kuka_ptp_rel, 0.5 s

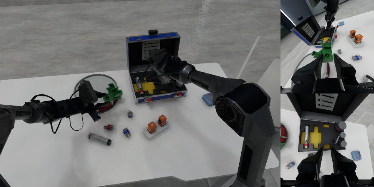R joints 28 112 -86 -31 46 40, 461 -150 138, 54 -11 -84, 5 -98 17, 23. L joints -13 102 -44 65 -44 -14, 375 92 137, 53 -74 -42, -85 -41 -33, 32. Camera -107 13 723, 65 -8 -76, -10 -99 2

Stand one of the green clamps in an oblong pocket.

R: PTP_REL {A1 0.37, A2 -1.00, A3 -2.85, A4 12.58, A5 2.69, A6 -27.38}
R: GRIP(30.8)
L: PTP_REL {A1 0.03, A2 0.51, A3 -2.62, A4 5.85, A5 -0.61, A6 -2.92}
L: GRIP(0.0)
